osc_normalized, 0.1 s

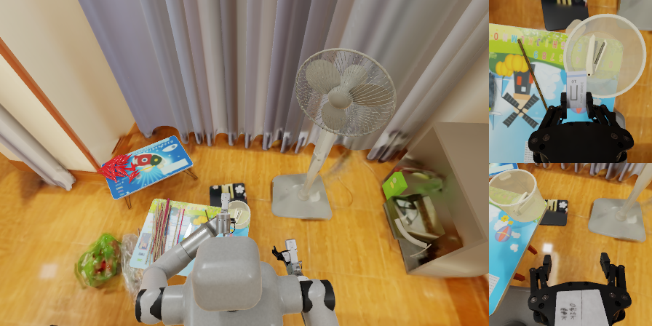R 264 -227 186, 81 13 -57, 16 -99 1, 70. L 426 38 151, 43 -2 -90, -5 -100 0, 26. Camera -103 -13 1482, 55 -4 -84, -5 -100 1

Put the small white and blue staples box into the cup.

[0.000, 0.000, 0.000, 0.000, 0.000, 0.000, -1.00, 0.074, -0.062, 0.002, -0.001, 0.021, -0.032, 0.58]
